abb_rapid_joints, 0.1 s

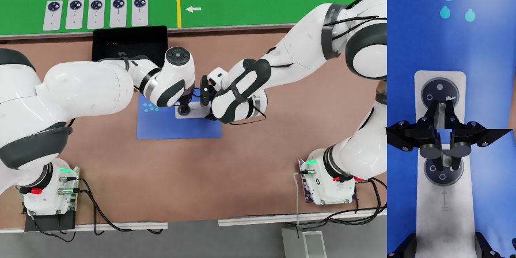R joints 28 27 33 -144 40 186 -73, 258 -84 9, 1 35 -94, 100 -2 1, 73. L joints -96 31 31 -121 -28 147 -135, 265 10 42, 0 -2 -100, 100 2 0, 12. Camera -158 -8 1029, 31 -1 -95, -4 -100 0
T_ROB_R: MoveAbsJ [27.7,27.4,32.5,-143.7,39.7,186.1,-73.5], vmax, fine, tool0;
T_ROB_R: g_MoveTo 73.5;
T_ROB_L: MoveAbsJ [-95.7,31.0,31.2,-120.6,-28.2,146.9,-134.8], vmax, fine, tool0;
T_ROB_L: g_MoveTo 12.1;

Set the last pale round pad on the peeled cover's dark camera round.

T_ROB_R: MoveAbsJ [27.7,27.2,32.5,-144.0,39.8,185.8,-73.4], vmax, fine, tool0;
T_ROB_R: g_MoveTo 60.2;
T_ROB_L: MoveAbsJ [-94.9,32.3,31.4,-119.3,-27.3,145.4,-134.1], vmax, fine, tool0;
T_ROB_L: g_MoveTo 1.5;
